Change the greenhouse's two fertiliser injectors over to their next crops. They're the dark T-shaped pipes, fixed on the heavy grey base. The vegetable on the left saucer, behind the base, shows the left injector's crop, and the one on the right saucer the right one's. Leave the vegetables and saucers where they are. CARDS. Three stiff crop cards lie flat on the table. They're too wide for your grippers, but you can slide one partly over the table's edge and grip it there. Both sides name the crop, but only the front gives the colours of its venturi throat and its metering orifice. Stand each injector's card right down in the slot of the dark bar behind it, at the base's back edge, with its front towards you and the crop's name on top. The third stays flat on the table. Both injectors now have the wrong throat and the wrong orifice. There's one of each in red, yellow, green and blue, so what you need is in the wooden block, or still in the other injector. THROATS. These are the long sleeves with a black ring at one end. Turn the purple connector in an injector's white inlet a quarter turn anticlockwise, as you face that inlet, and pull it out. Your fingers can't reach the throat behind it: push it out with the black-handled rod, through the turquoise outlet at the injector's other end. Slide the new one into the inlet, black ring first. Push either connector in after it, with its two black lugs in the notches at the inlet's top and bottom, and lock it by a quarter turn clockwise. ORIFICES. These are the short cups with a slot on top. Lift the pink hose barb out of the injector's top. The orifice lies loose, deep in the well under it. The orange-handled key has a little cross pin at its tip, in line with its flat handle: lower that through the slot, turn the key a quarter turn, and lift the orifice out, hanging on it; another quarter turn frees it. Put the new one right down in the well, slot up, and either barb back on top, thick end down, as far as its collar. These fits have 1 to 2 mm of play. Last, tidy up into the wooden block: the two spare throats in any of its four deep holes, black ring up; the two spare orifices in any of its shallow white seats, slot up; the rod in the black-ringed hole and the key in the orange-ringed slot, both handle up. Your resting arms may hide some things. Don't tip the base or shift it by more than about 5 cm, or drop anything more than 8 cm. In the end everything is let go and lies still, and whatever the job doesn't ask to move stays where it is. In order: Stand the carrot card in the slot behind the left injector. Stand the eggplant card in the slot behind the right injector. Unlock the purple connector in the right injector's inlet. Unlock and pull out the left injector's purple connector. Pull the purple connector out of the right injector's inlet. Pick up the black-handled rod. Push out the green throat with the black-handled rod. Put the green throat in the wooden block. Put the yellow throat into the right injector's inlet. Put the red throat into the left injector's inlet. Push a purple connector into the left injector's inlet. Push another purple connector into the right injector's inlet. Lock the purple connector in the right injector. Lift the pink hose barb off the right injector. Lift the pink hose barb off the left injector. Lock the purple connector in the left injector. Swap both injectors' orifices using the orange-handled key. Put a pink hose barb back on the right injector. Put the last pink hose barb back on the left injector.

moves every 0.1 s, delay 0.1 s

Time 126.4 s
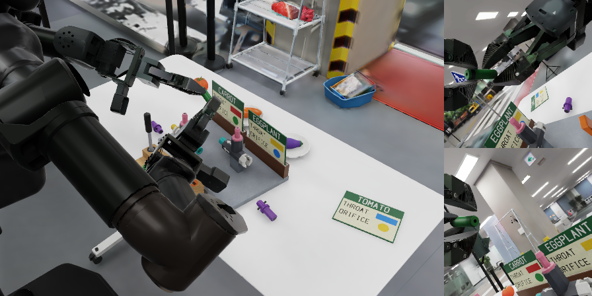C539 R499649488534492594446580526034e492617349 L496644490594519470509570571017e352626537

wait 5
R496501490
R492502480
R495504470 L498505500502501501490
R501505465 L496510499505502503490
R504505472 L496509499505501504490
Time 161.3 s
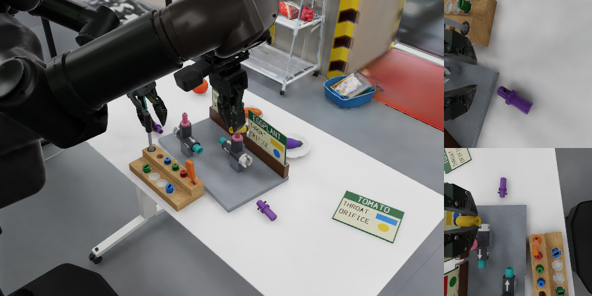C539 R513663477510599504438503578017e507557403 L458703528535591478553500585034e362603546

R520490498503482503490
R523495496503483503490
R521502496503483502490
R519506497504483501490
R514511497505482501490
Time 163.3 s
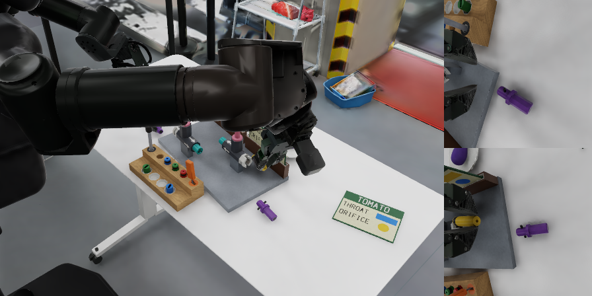C539 R532692472478593531411494455017e513582391 L458703528535591478553500585034e362603546

R501512501504491499490
R501514498503492500490
R501511498502494499490
R498507502501497499490
R496503506501498500490
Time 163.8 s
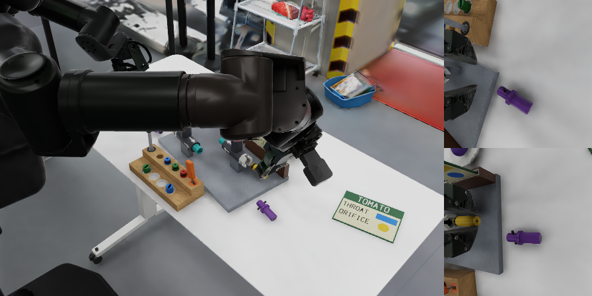C539 R532697472476591533418498444017e513586391 L458703528535591478553500585034e362603546

R496502508
R496502507501498500490
R496501508
R498501505
R499500504
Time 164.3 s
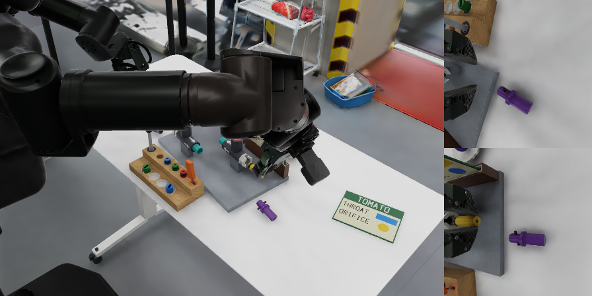C539 R530699474475591533419499441017e513587393 L458703528535591478553500585034e362603546

R500499503
R500499503
R500499502
R499499502
R499499502
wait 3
R498500503
R497499504501500499490
R496500505
R497500503
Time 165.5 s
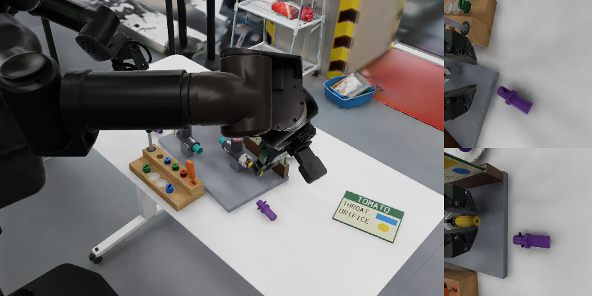C539 R529698476475591534419500441017e513587393 L458703528535591478553500585034e362603546

R498500504
R497499505
R498499503
R498499503
R498499503
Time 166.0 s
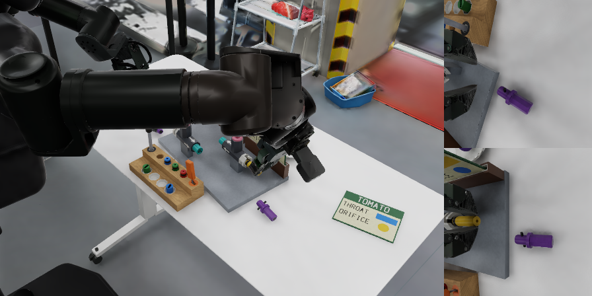C539 R529699477476591534419500442017e513586394 L458703528535591478553500585034e362603546

R498499503
R498499503
R498499503
R498499503
R498499503
R498499503
R498499503
R498499503
R498499503
R498499503
R495499507
R493499511
R491499513
R493498510
R496499505
R496499506
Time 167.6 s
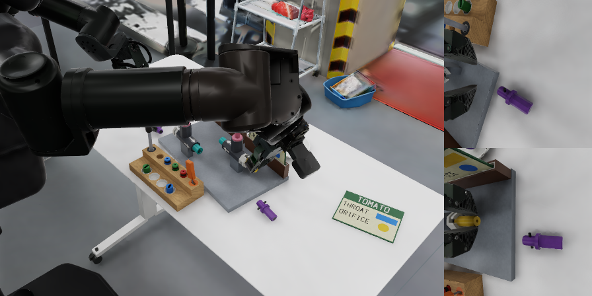C539 R526699480476591534419500441017e513586396 L458703528535591478553500585034e362603546

R495499507
R495499507
R496499506
R498499504
R499499502
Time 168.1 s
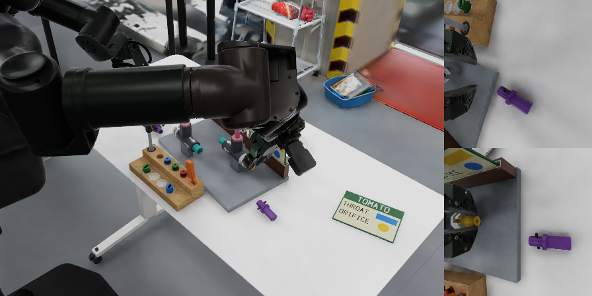C539 R525699482476591534419500441017e513586398 L458703528535591478553500585034e362603546

R499499501
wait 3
R500499501501500500519
R500499501501499500519
R500500500500500500516
R501502498499500500507
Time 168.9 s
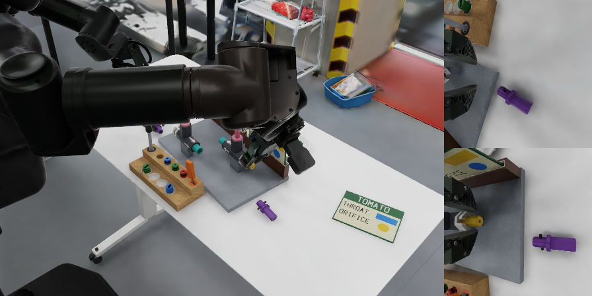C539 R524698483475590535419501441033e513586398 L458703528535591478553500585034e362603546

hold
hold
hold
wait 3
R503490496
R506480492
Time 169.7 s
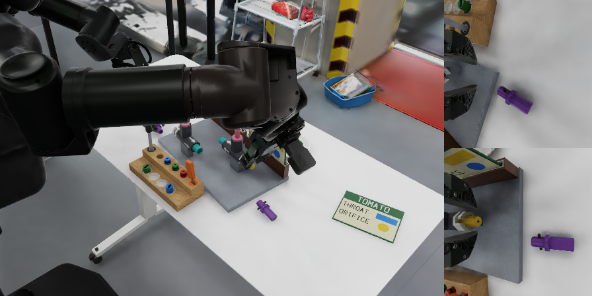C539 R524698483475591534420500441035e513585397 L458703528535591478553500585034e362603546

R506469491500506500495
R502464491500511500495
R496461494500515500500
R494461494500518500500
R491461495500518501500
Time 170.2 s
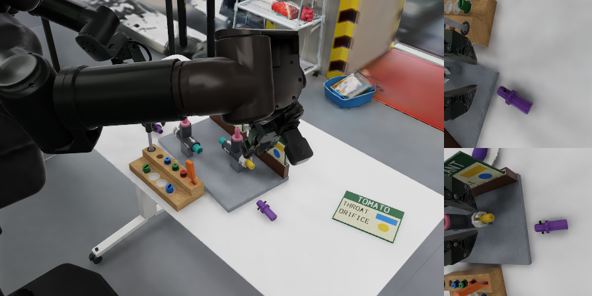C539 R524683478481591536410499456031e513576388 L458703528535591478553500585034e362603546

R491460496500518501500
R488465498500518500500
R486470499501518500500
R481477500500518501500
R479481501500518501500
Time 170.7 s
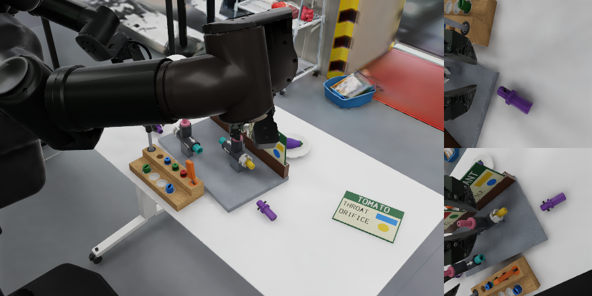C539 R518667475495592540400497494031e511568380 L458703528535591478553500585034e362603546

R475486502500517501500
R474490502499518501500
R471495504499518501500
R469498505499517501500
R466502504499517502500
